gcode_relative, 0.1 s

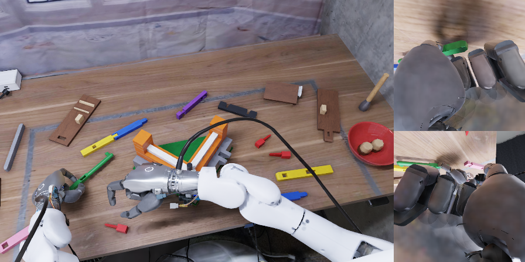R 354 215 145, -19 65 -74, -85 -49 -21, 25, tips -31 -140 247, -30 -176 249, -8 -135 151, 11 -139 143, 32 -146 135. L 513 347 23, 34 -37 -87, 72 69 -1, 10, tips -19 157 236, -18 174 237, 0 141 147, 18 145 139, 35 150 128. Camera 48 86 883, 55 -12 -83, -21 -98 0

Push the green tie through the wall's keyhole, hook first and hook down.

T1 G91 G1 X0.0 Y0.0 Z0.0 A0.0 B0.0 C0.0 S24.9
T2 G91 G1 X-0.3 Y0.0 Z9.3 A0.0 B0.0 C0.0 S0.0
